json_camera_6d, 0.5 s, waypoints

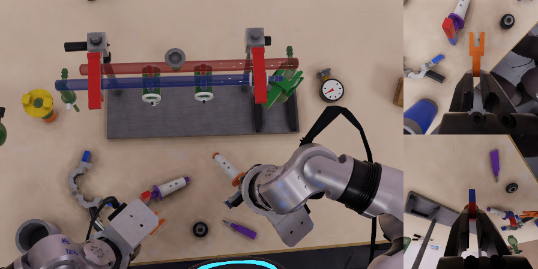R 73 81 856, -18 6 98, -76 63 -18, 11. L -109 171 862, 25 1 97, 72 66 -19, 11. Camera 927, 0 -28 -96
{"right": {"position": [0.073, 0.081, 0.856], "rotation": [0.630, 0.774, 0.067, -0.756, 0.630, -0.178], "gripper": 0.011}, "left": {"position": [-0.109, 0.171, 0.862], "rotation": [0.644, -0.748, -0.164, 0.722, 0.664, -0.193], "gripper": 0.011}}

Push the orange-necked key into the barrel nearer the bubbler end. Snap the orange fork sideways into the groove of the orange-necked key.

{"right": {"position": [0.074, 0.083, 0.856], "rotation": [0.629, 0.776, 0.058, -0.758, 0.627, -0.180], "gripper": 0.000}, "left": {"position": [-0.106, 0.172, 0.860], "rotation": [0.639, -0.751, -0.166, 0.723, 0.660, -0.205], "gripper": 0.000}}
